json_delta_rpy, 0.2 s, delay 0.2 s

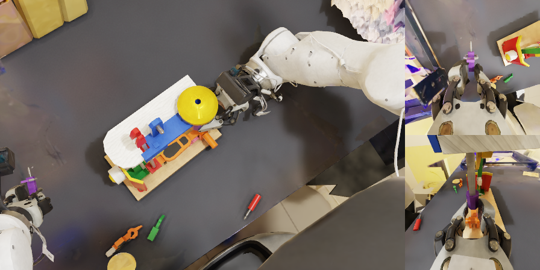R 438 -99 102, -7 99 -10, 100 7 -1, 22. L 476 247 177, 47 -17 -87, -34 -94 0, 12. Camera 208 46 1001, 22 -15 -96, -56 -83 0

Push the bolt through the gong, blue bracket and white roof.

{"right": {"position": {"x": -0.2, "y": -0.8, "z": 4.5}, "grip": 0.00}, "left": {"grip": 0.00}}
